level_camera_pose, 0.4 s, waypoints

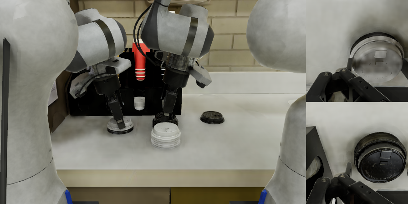R 36 318 749, -24 97 2, -11 0 -99, 87. L -108 330 732, 23 97 6, -25 0 97, 77. Camera 352, 0 34 94, 100 1 0
R509580437476597502489500401087 L473583433523597506475500597077

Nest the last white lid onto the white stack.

R510573436476597502490500401088 L473574431523597506476500597038
